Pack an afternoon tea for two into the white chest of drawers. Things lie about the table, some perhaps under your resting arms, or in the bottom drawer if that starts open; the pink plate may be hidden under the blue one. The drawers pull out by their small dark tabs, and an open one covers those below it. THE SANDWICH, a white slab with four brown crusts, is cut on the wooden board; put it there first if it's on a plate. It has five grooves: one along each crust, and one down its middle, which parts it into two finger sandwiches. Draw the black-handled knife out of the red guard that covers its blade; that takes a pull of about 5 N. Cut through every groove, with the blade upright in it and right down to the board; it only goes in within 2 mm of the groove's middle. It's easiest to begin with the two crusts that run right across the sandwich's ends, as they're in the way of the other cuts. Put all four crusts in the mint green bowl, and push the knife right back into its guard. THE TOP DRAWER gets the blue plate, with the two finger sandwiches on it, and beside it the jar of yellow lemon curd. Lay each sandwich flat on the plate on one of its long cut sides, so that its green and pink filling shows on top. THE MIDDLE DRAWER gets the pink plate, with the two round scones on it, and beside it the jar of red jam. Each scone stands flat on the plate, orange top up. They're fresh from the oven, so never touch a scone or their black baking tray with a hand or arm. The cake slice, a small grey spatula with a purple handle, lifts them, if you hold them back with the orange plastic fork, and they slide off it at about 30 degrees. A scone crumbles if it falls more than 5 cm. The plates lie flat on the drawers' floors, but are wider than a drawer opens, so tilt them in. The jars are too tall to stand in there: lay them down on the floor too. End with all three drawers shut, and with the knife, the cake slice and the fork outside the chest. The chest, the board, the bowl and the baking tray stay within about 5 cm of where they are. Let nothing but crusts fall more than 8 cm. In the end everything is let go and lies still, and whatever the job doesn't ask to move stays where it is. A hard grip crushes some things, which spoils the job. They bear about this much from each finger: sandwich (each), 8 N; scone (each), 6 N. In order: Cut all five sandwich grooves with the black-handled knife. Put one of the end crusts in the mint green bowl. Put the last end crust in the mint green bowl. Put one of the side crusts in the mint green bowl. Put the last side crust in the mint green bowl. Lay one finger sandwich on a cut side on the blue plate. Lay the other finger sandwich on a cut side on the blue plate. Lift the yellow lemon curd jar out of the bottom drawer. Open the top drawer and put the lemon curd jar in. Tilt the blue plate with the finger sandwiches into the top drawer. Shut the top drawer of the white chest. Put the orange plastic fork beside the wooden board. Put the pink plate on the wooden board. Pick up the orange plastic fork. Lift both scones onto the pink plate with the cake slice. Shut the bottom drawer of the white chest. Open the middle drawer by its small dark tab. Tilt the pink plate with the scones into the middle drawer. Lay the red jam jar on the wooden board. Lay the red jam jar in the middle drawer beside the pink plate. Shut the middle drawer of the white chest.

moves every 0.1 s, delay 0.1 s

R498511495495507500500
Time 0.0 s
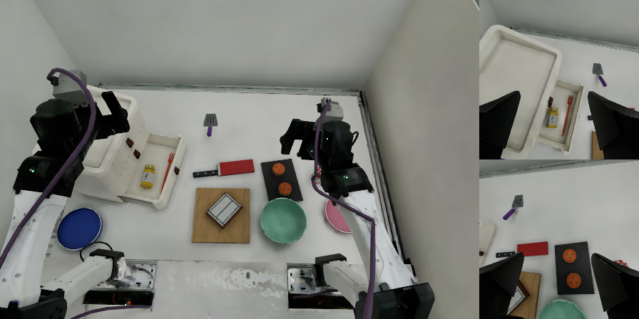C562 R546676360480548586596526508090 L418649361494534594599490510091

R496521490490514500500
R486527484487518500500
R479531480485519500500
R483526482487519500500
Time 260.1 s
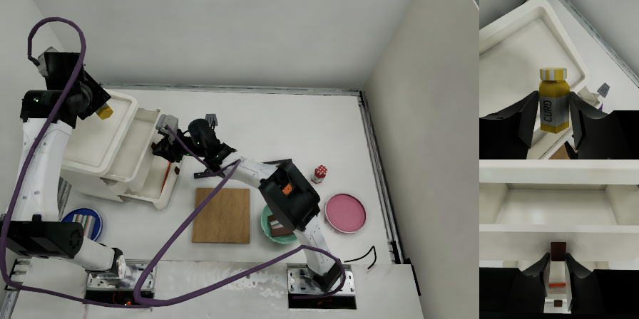C562 R437697362403517519520501598017 L404658377465563569574473562040

R536487492502498502490
R529488494502499501490
R526489495
R519489497
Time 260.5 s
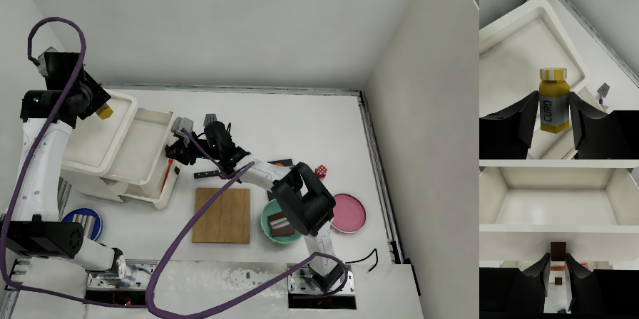C562 R448697360403517519520501598017 L404658377465563569574473562040

R512488498
R506493500501499500490
R504498502
R504498502500499500524
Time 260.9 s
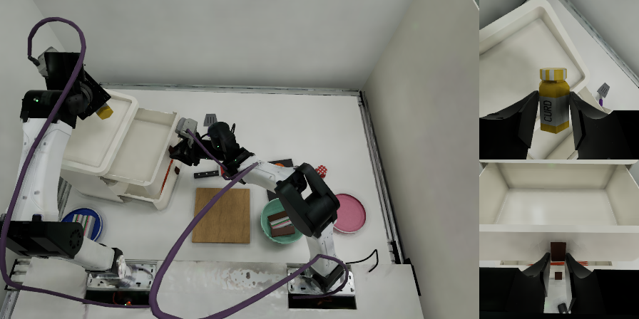C562 R450697360403517519520501598017 L404658377465563569574473562040

R504497502500499500524
R504497502501499500521
R504497502
R504497502
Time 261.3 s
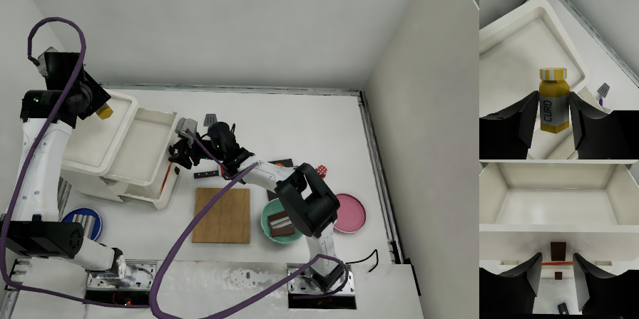C562 R450697360403518519520501598039 L404658377465563569574473562040

R504497502
R504497502
R503497501
R501497500
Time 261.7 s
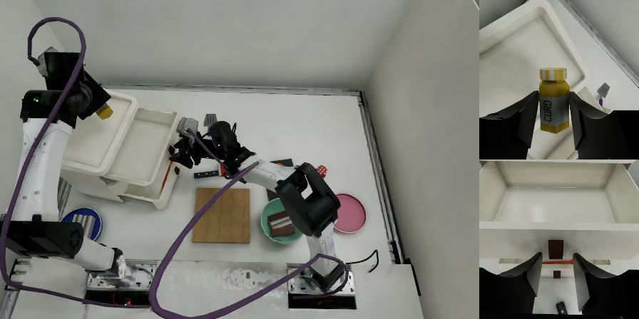C562 R451697360403518519519501598039 L404658377465563569574473562040

R507485497
R512474496
R512474497
R509475497
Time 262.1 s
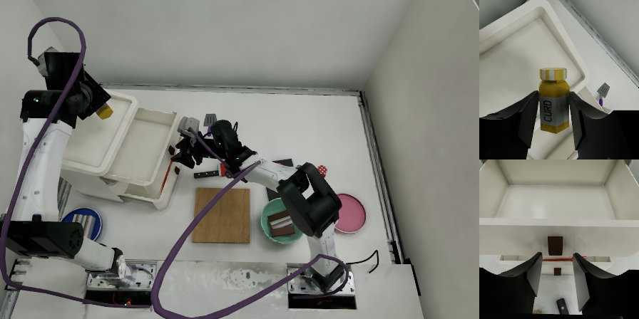C562 R452697360404519518519502598039 L404658377465563569574473562040

R505484497
R502495496
R501498497
R501497497
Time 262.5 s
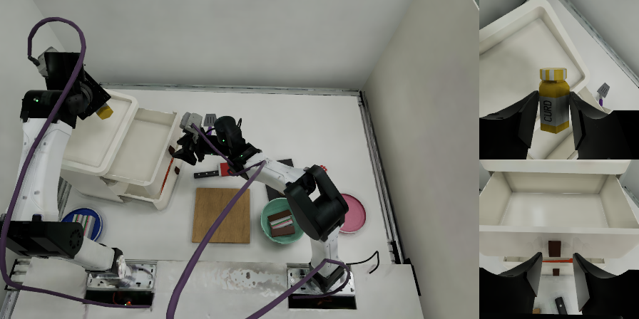C562 R454691360403517519519500598039 L404658377465563569574473562040

R501497498
R501496498
R501496498
R500497499
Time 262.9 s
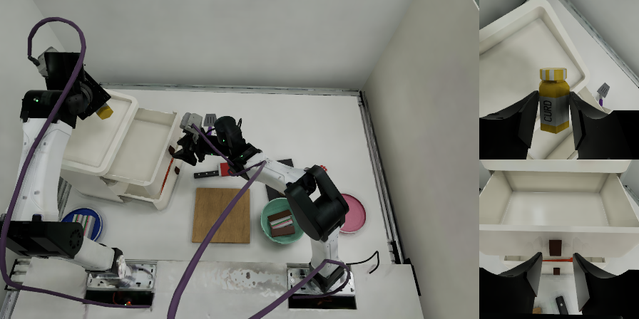C562 R455691360403518518519501598039 L404658377465563569574473562040

hold
hold
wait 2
L505503499502493496490
L510507499503486493490
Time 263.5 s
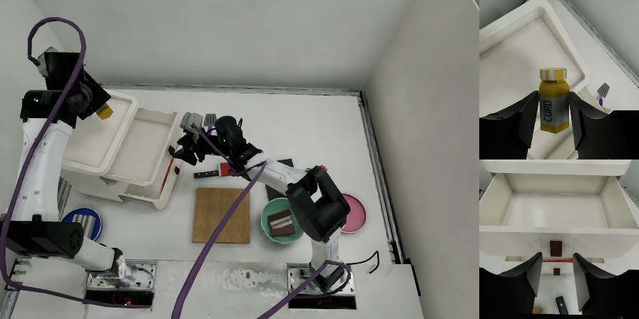C562 R455690360403517519519500598039 L404658377465563569574473562040

L521506499505480490490
L531504499506477488490
L537502501507476487490
L537500504508475487490
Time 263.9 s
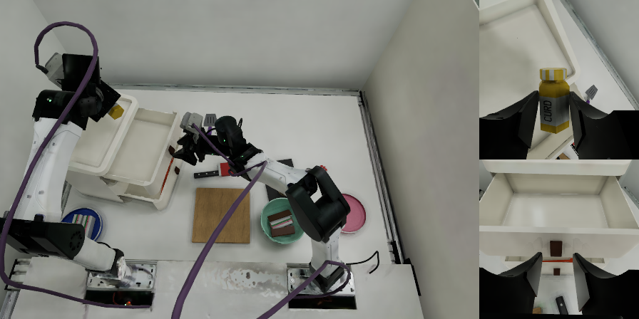C562 R455690360403517519519500598039 L412659377462564567562463569040

L534503507509476488490
L531510507509478490490
L523513505507481492490
L517520504506484494490
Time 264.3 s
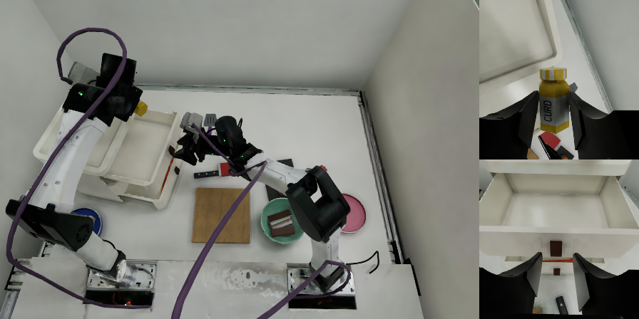C562 R455690360403517519519500598039 L425661380460564566545451575040

L511525502504486496490
L508528501503488497490
L508522503504491498490
L505513504504493499490
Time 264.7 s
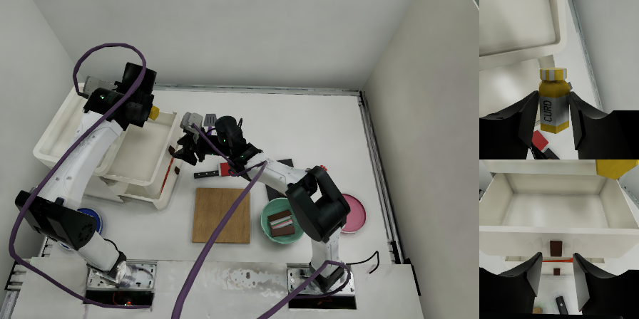C562 R455690360403517519519500598039 L431669380458565563534447578040

L503510503503494500490
L502508502502496501490
L501511500500497503490
L501512499499497503490
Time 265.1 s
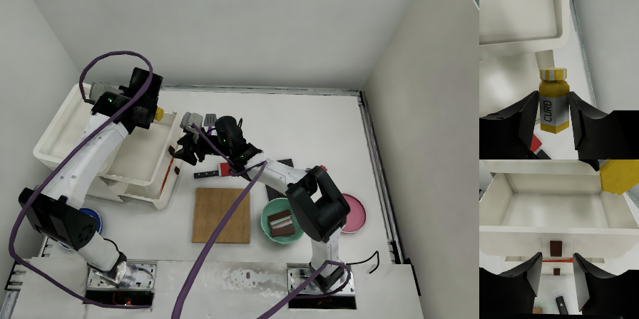C562 R455690360403517519519500598039 L433672381458565563530444577040

L501511499498497503490
L501511499498497504490
L501513499498498504490
L499511498498498504490
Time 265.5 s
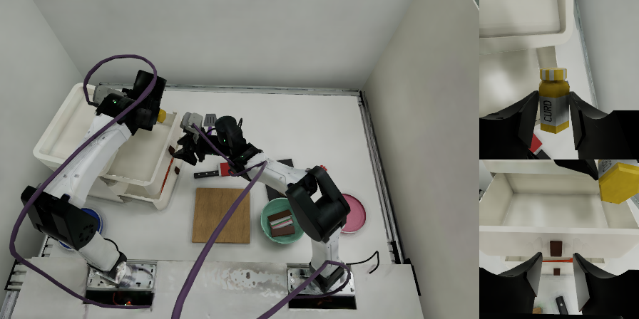C562 R455690360403517519519500598039 L434674381458565562529444578040

L498508498498498504490
L497504499499498504490
L497503499499498504490
L497503499499498504490
L497503499499498504490
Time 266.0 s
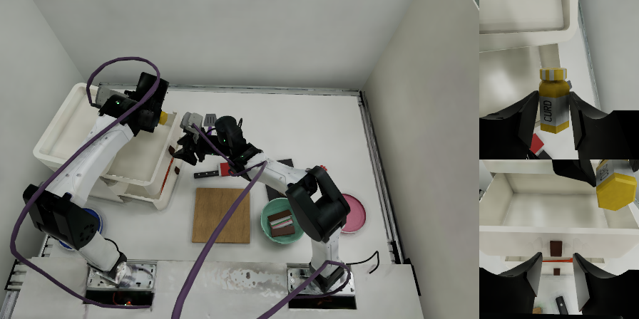C562 R455690360403517519519500598039 L435676381457566562529445578040

L497503499499498503490
L497502499499499503490
L497500498
L498500498
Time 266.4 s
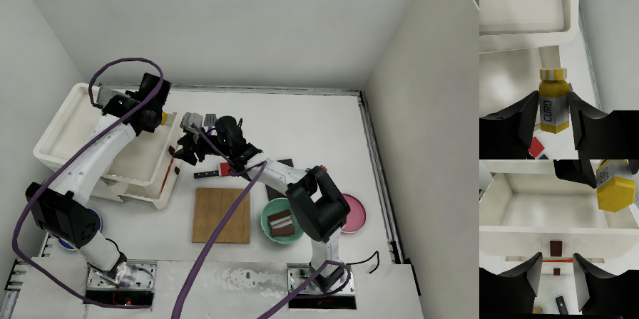C562 R455690360403517519519500598039 L434677381455565561529446579040

L499500498
hold
hold
hold
